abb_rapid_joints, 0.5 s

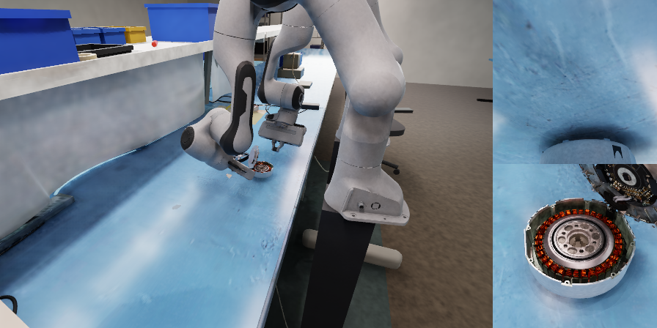R joints 45 29 -18 -152 126 137 -125, 302 -63 76, 13 59 -80, 97 -23 -1, 0. L joints -5 37 3 -132 -57 125 35, 377 146 73, -36 -66 -67, 87 -49 1, 0. Camera 67 940 570, 30 -82 -49, -94 -35 0
T_ROB_R: MoveAbsJ [45.4,29.2,-17.7,-151.6,125.9,136.8,-125.1], vmax, fine, tool0;
T_ROB_R: g_MoveTo 0.0;
T_ROB_L: MoveAbsJ [-4.8,36.9,3.1,-132.2,-57.2,124.7,35.3], vmax, fine, tool0;
T_ROB_L: g_MoveTo 0.0;

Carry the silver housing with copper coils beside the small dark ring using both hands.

T_ROB_R: MoveAbsJ [45.6,30.4,-17.4,-151.1,127.5,136.4,-126.5], vmax, fine, tool0;
T_ROB_L: MoveAbsJ [-5.4,37.9,3.0,-131.6,-57.9,125.4,34.3], vmax, fine, tool0;
